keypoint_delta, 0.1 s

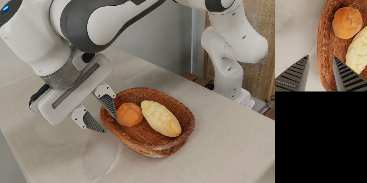R -135 451 529, 27 93 23, 71 -36 60, 44. Camera 553, -6 56 83, 99 11 0

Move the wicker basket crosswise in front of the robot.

R510457510478502481482517484
